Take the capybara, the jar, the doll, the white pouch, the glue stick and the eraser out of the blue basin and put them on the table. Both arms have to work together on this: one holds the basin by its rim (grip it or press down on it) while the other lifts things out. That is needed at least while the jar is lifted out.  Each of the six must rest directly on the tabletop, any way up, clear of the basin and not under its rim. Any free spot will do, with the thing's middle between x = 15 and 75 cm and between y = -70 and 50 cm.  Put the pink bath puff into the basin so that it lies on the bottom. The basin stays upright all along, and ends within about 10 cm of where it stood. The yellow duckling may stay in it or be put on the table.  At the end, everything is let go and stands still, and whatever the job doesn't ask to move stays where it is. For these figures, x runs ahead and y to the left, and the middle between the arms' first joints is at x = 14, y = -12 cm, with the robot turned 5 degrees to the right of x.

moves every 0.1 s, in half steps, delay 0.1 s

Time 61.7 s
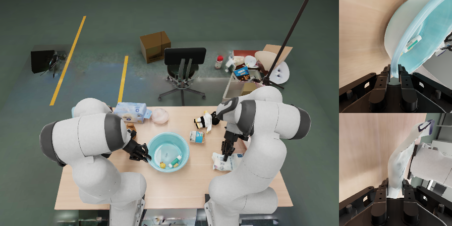C557 R578771345473560425509424435024e579632328 L471764342571562467570438535014e441620306

R501516504
R501514504
R499508504
R499502504
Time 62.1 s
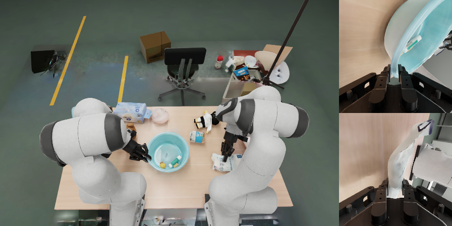C557 R578774345473560425509424436024e579633330 L471764342571562467570438535014e441620306

R499500504
hold
hold
R501498502500500500526
R501498502500500500526
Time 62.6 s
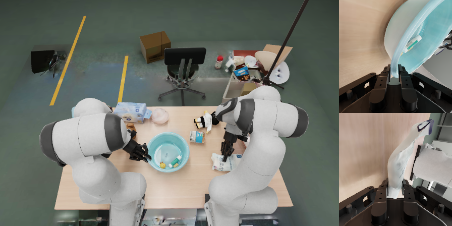C557 R578774345473560425509424435024e579633330 L471764342571562467570438535014e441620306

R508482520500500500526
R515466541500500500519
R509434548504496499510
R497416537506492498500
